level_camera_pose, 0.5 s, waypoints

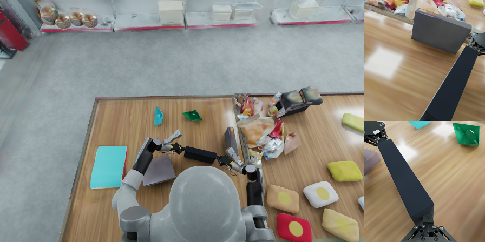R 241 1225 409, -64 53 55, 69 9 72, 0. L 7 1220 470, 73 66 16, 36 -17 -92, 0. Camera 1332, 0 87 50, 100 0 0
R560806352436553555569509572000 L502805368573566516536483408000

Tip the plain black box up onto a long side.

R565801351434552554567508574000 L496804368574565516535483408000
